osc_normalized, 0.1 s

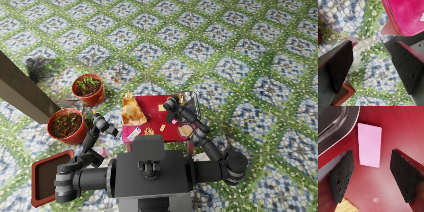R 473 -170 41, 0 0 -100, -83 56 0, 40. L 357 300 102, 7 -4 -100, -50 -86 0, 44. Camera -115 -25 1266, 51 -3 -86, -6 -100 0

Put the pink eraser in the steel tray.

[-0.003, -0.002, -0.007, 0.000, 0.000, 0.000, 0.06, 0.000, 0.000, 0.000, 0.000, 0.000, 0.000, -0.02]
